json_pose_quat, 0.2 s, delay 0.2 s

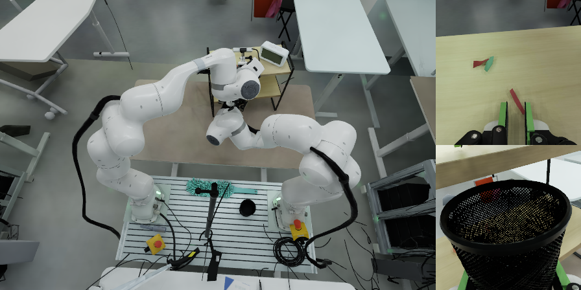R 491 -80 230, 92 -34 -20, -35 -94 0, 80. L 542 -74 357, 83 9 -54, 11 -99 0, 17. Camera -232 -16 1139, 42 2 -91, 5 -100 0
{"right": {"position": [0.491, -0.080, 0.230], "rotation": [0.112, 0.762, -0.137, 0.623], "gripper": 0.080}, "left": {"position": [0.542, -0.074, 0.357], "rotation": [0.026, -0.877, -0.049, -0.477], "gripper": 0.017}}

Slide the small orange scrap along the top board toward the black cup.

{"right": {"rotation": [0.111, 0.762, -0.136, 0.623], "gripper": 0.039}, "left": {"position": [0.506, -0.077, 0.358], "rotation": [0.023, -0.908, -0.054, -0.415], "gripper": 0.006}}
